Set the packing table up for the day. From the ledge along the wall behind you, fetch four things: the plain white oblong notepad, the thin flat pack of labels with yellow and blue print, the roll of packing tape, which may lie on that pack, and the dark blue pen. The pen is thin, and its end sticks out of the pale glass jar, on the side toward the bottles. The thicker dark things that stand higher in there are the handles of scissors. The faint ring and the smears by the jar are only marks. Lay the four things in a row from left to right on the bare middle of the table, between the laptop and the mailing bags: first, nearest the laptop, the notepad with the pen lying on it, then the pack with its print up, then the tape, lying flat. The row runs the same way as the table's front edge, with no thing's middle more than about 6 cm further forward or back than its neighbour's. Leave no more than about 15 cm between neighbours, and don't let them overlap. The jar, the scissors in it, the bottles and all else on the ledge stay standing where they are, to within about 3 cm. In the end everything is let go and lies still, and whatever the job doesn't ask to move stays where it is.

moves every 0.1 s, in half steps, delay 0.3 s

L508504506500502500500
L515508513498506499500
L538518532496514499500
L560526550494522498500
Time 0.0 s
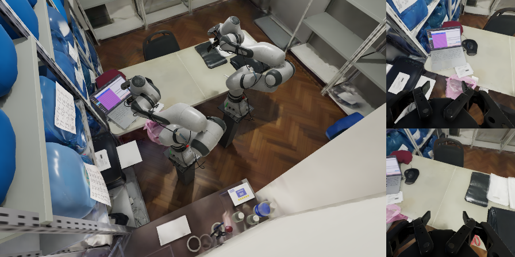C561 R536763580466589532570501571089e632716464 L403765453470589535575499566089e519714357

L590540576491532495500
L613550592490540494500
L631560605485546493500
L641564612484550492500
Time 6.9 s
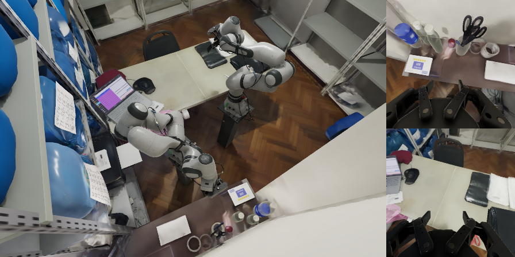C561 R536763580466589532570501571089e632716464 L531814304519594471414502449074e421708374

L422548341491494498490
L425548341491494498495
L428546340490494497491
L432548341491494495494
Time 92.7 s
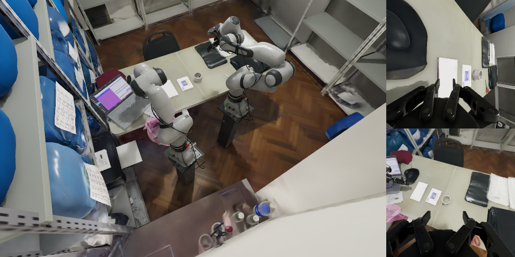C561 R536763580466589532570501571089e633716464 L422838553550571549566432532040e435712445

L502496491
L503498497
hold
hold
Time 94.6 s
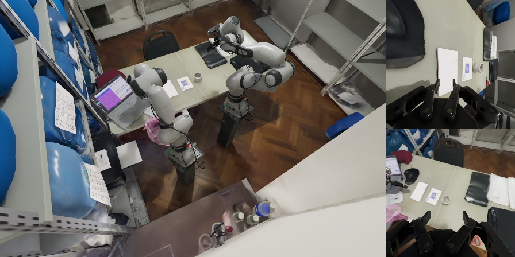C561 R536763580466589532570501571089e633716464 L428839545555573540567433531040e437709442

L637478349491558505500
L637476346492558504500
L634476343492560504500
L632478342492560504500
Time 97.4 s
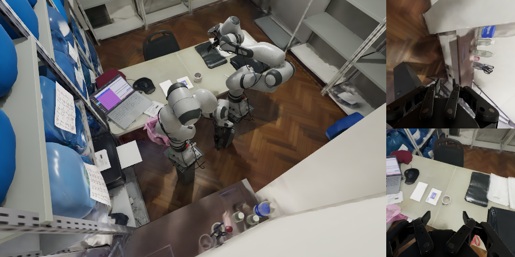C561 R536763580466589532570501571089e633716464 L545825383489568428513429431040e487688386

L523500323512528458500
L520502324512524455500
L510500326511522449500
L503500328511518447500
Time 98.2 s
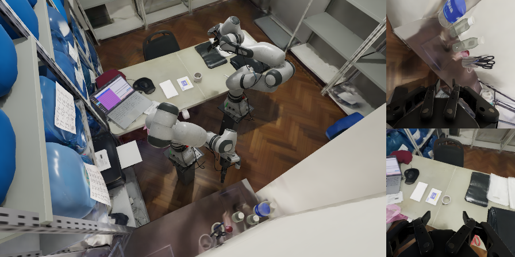C561 R536763580466589532570501571089e633716464 L549823328491575434474434429040e465694362

L476472342503504434500
L476470354500502438500e358600480
L480472381499500445500e378598481
L487476403499500452500
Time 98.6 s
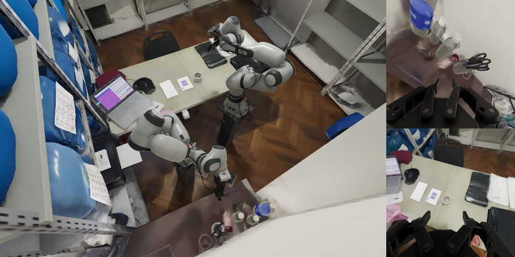C561 R536763580466589532570501571089e633716464 L544821301508576436454446430040e444701358

L498482433500498463500
L507486454500498472500
L513490475500498482500
L516492487499496486500
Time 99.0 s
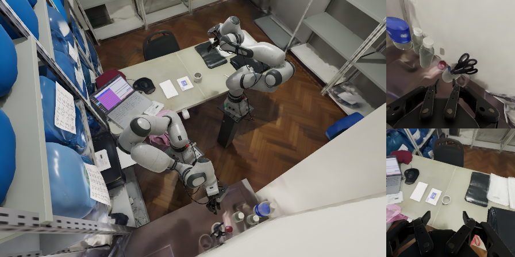C561 R536763580466589532570501571089e633716464 L537818280525571434440458432040e426713357

L515496494499496492500
L512498495499496492500
L509500495500496494500
L509500495500496494500
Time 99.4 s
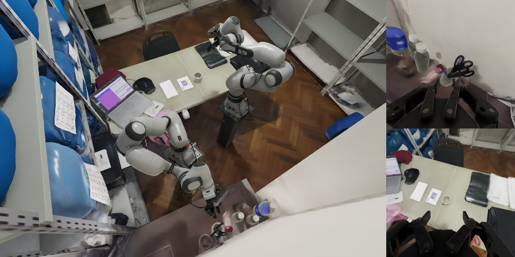C561 R536763580466589532570501571089e633716464 L537816275531569434436464432040e420719356

L508500496
L508500496
L507500498
L506500500
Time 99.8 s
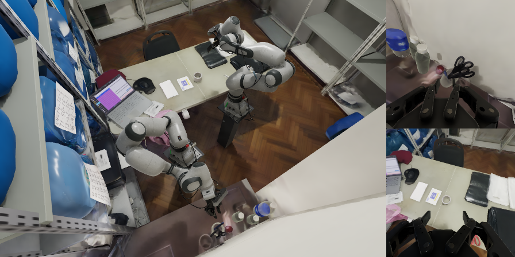C561 R536763580466589532570501571089e633716464 L537816275533568435436465431040e420719356

hold
hold
hold
hold
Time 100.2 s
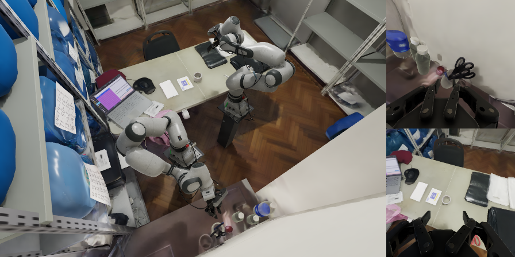C561 R536763580466589532570501571089e633716464 L538816274535568435436466431040e420720356

hold
L501506493
L505512488
L511524478
L517532470
L521534465
L522532464
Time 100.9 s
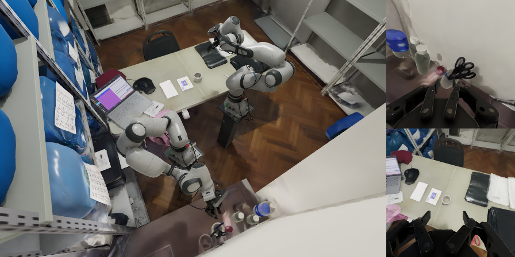C561 R536763580466589532570501571089e633716464 L538816274535568435436466431040e421720355

L520528467497500500500
L516524469
L512520473
L512518473
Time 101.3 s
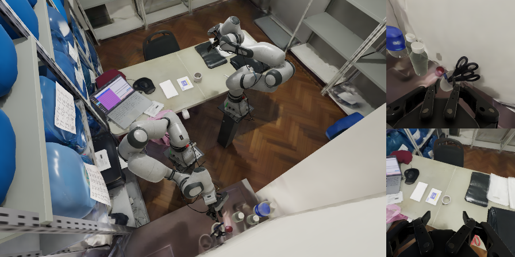C561 R536763580466589532570501571089e633716464 L540821270535568435437466430040e423723349

L509516476
L509514476
L507510482
L505504488
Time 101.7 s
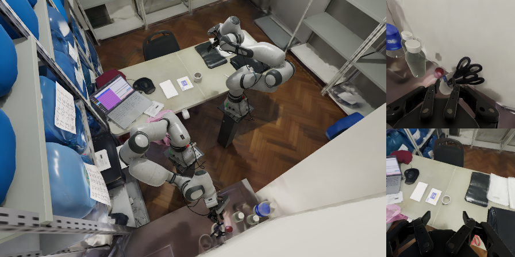C561 R536763580466589532570501571089e633716464 L543825266536567435437466430040e424727345

L502500491
L501498493
L498498493
L498498493
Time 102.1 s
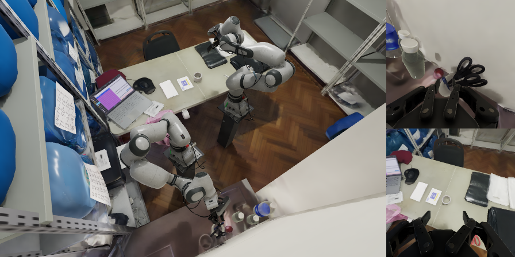C561 R536763580466589532570501571089e633716464 L544827265536567435437466430040e425729343

L500498494499502502460
L503498497499502502460
L501496498500500500463
L503496500500500500473
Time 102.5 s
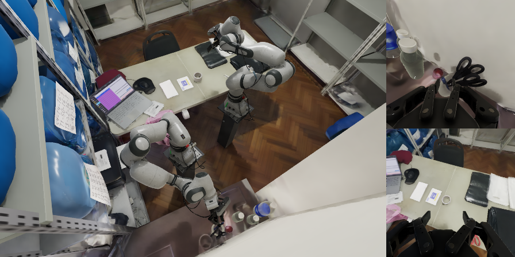C561 R536763580466589532570501571089e633716464 L543827264535567435437466431038e425729342

L500496500500500500483
L500498500500500500493
L499498502500500500494
L499498502500500500494
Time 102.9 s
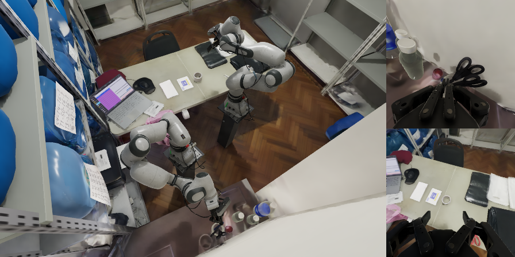C561 R536763580466589532570501571089e633716464 L544827264535567434436465431006e425729342

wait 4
L499490504
L502480507
L508454512
L513436519
L515420526
L511414530502500507494
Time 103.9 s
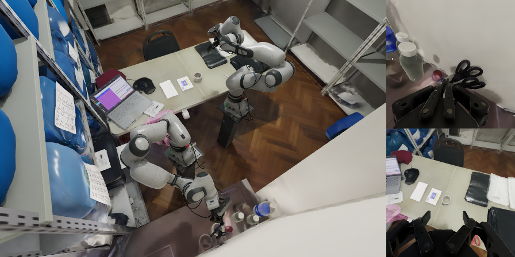C561 R536763580466589532570501571089e633716464 L545825263535566434436465431006e425729343

L509414533501500508494
L509416533501500508494e520424554
L507424532501498508494e519430552
L506432531501498508494
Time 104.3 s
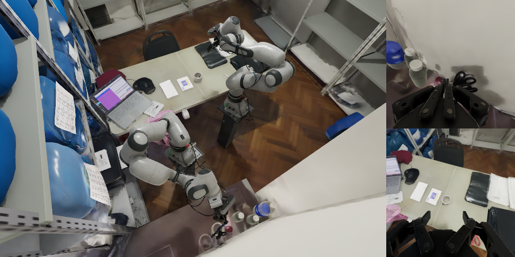C561 R536763580466589532570501571089e633716464 L549811265537566434435468431006e425725346

L502452525501500508494
L501468524501500508494
L497490519501500508494
L494504516504500508494
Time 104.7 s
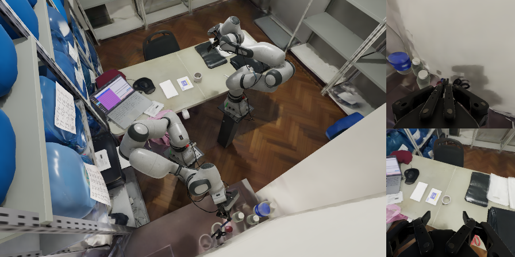C561 R536763580466589532570501571089e633716464 L552797267537566434435467431006e425718352

L494514513504500508494
L494516513502500507494
L495514512502500507494
L495514512502500507494
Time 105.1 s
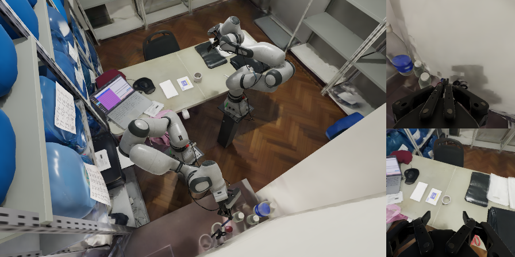C561 R536763580466589532570501571089e633716464 L552793269536566434436467431006e426715354

L495512509
L496506505
hold
hold
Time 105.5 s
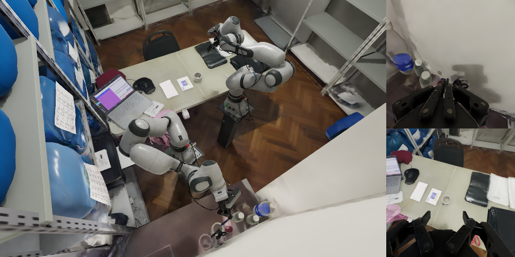C561 R536763580466589532570501571089e633716464 L552794270536567435436466431006e426715355

hold
hold
hold
hold
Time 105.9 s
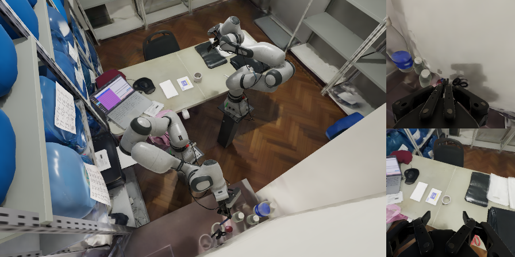C561 R536763580466589532570501571089e633716464 L551795270533568434437464431006e428712356

L503498503
hold
hold
hold
hold
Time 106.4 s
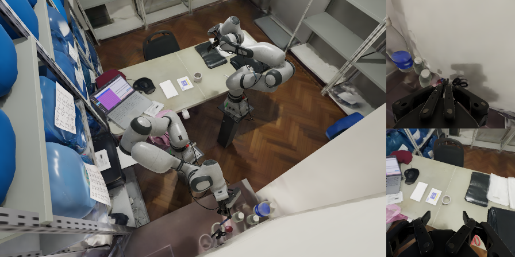C561 R536763580466589532570501571089e633716464 L551795270534568434437464431006e428712356

L504500511499498502494
L506500521498496506494
L512500551493492518494
L515500575488488529494
L517502613480484549494
L519506639474482562494
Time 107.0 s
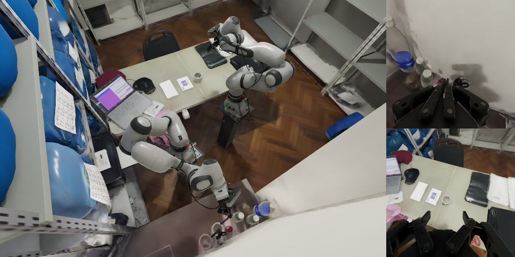C561 R536763580466589532570501571089e633716464 L553794272535568435438464430006e429711357

L520512666467478574494
L522516680462474580494
L519520686458472582494
L522520685453470581494
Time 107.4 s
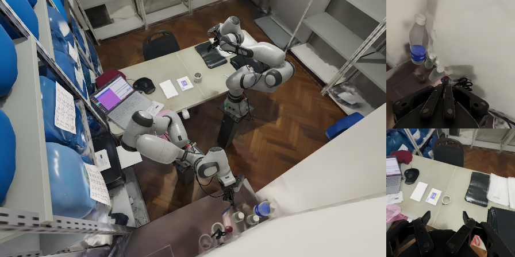C561 R536763580466589532570501571089e633716464 L558793290529569433453449428006e432706361

L523518684450468575494
L525514682447464573494
L520514681445460566494
L517516682443458562494
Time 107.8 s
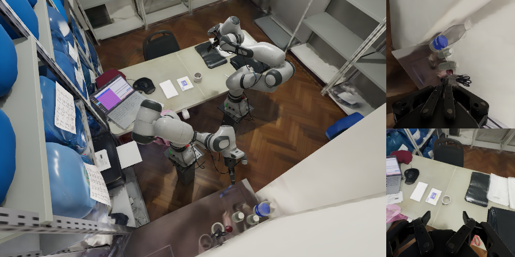C561 R536763580466589532570501571089e633716464 L562796321515564425489425435006e447695369

L509518682440454556494
L505520684439450551494
L498524686440444546494
L494526688440438544494
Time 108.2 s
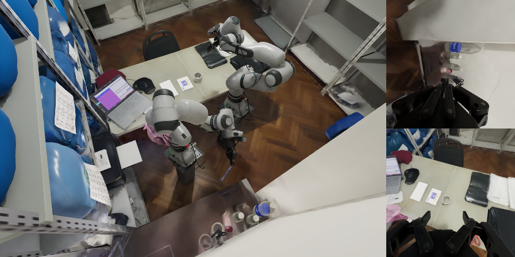C561 R536763580466589532570501571089e633716464 L564800352514550415529415455006e468688380

L487528687443434541494
L481528690444430536494
L474530690449428533494
L469530690452426530494
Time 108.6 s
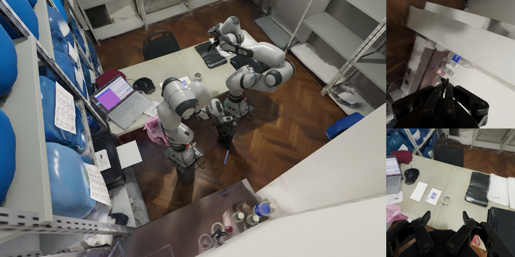C561 R536763580466589532570501571089e632716464 L562805378528535411556418486006e482686397

L461530689453424528494
L454530689454424527494
L444532685458422525494
L436536686461422525494
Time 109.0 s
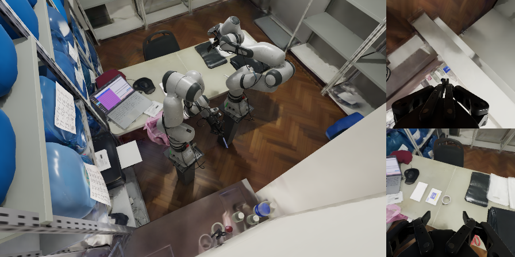C561 R536763580466589532570501571089e632716464 L556814410560523423569435533006e484690418

L428538685463418526494
L424540687465416526494
L417540683467414524494
L409540680467414524494
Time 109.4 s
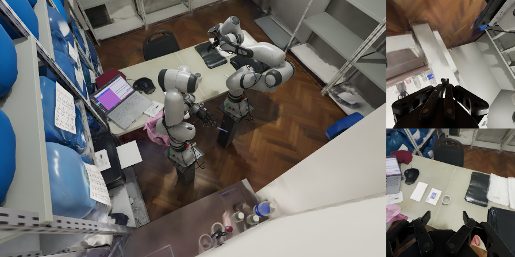C561 R536763580466589532570501571089e632716464 L545820436582522447556457570006e479693429

L400538675468414523494
L395536673468414523494
L387534669469412521494
L381532667472412521494
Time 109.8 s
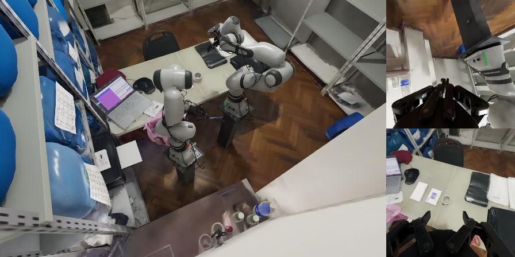C561 R536763580466589532570501571089e632716464 L533827458593529477530475592006e473694433

L374528663473412519494
L369524659473412519494
L365518655475410518494
L362514653476410516494
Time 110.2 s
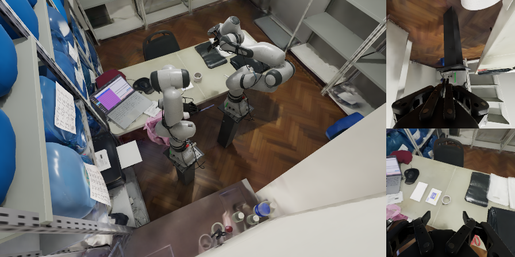C561 R536763580466589532570501571089e632716464 L513835484589543516484495599006e469694433

L358510647477408515494
L357508643479408516494
L359508637479410516494
L363510633478410513494
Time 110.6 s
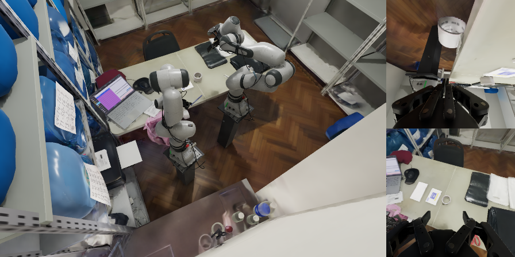C561 R536763580466589532570501571089e632716464 L492841504569557545442504582006e468694433

L367516628480410512494e502530557
L369524622481412510494e502544575
L380530609482418509494
L387534598486426507494
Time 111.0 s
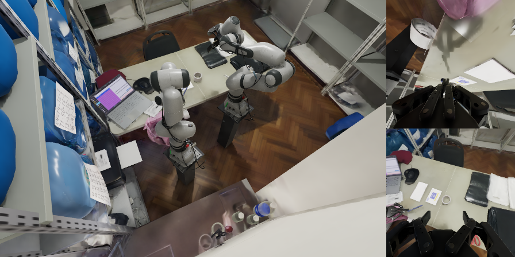C561 R536763580466589532570501571089e632716464 L472842520541567562414505551006e469694433

L405534582489438507494
L418530570491450508494
L438524552491464508494
L454518542494476508494e537538546
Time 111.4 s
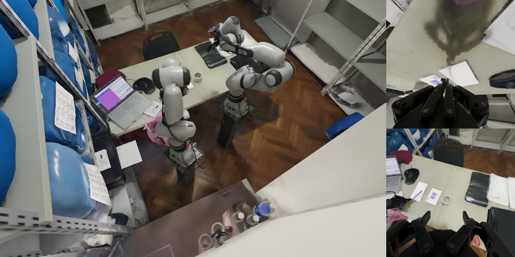C561 R536763580466589532570501571089e632716464 L453843536507574567400504506006e470699442

L469512531496486507494e533528533
L482508521499492504494
L492512516499494502494
L491516514
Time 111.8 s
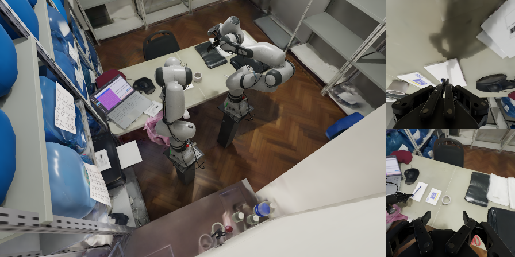C561 R536763580466589532570501571089e632716464 L445846541494577564401502488005e472704448

L488522514
L490528512e533526525
L490532515e541530529
L496536517
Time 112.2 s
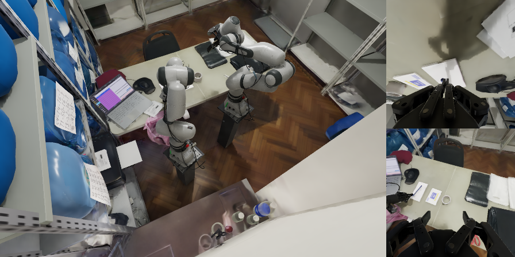C561 R536763580466589532570501571089e632716464 L444847542492577563401500487005e475706451

L500536518
L496532517
L492520519e525524521
L489510519e521518515
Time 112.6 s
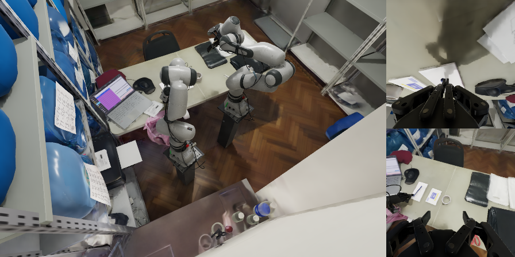C561 R536763580466589532570501571089e632716464 L443852542490578562401500485005e479708453

L493506518
L497504516
L497504516
L494504516
